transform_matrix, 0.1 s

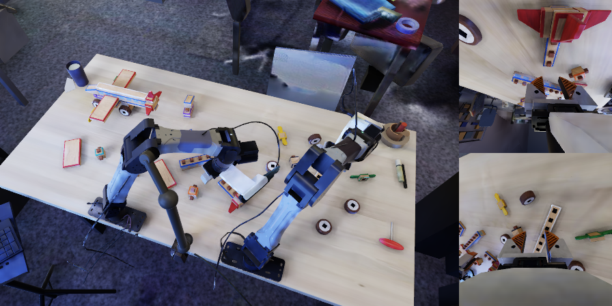R 417 -392 67, 33 32 -89, 4 -94 -33, 56. L 246 -30 63, 18 26 -95, -86 51 -2, 50. Camera -246 -248 1037, 51 17 -85, 32 -95 0
right matrix: 0.942 0.036 0.333 0.417 -0.078 -0.943 0.324 -0.392 0.326 -0.331 -0.886 0.067; gripper: 0.056
left matrix: -0.479 -0.859 0.179 0.246 -0.819 0.511 0.261 -0.030 -0.316 -0.021 -0.949 0.063; gripper: 0.050

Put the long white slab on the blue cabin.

right matrix: 0.900 -0.107 0.423 0.431 -0.164 -0.981 0.101 -0.405 0.404 -0.160 -0.901 0.069; gripper: 0.057
left matrix: -0.468 -0.858 0.212 0.252 -0.817 0.512 0.266 -0.023 -0.337 -0.049 -0.940 0.074; gripper: 0.051
